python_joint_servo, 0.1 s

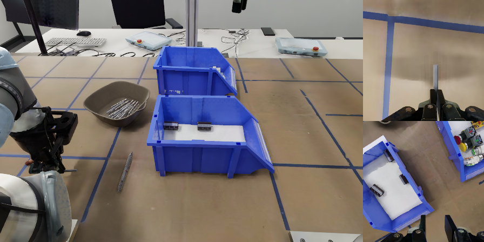R joints 103 -85 80 -86 -90 -47, 492 -126 382, 1 0 -100, 86 -50 1, 28. L joints -67 -62 -157 -51 91 106, 240 333 49, 0 1 -100, -99 -13 0, 5. Camera -68 -18 508, 74 5 -67, 5 -100 -2
right.servo_j([1.797, -1.481, 1.388, -1.495, -1.569, -0.813])
right.gripper.move(0.028)
left.servo_j([-1.165, -1.078, -2.742, -0.888, 1.583, 1.842])
left.gripper.move(0.005)

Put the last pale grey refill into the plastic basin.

left.servo_j([-1.197, -1.115, -2.690, -0.910, 1.579, 1.679])
left.gripper.move(0.000)
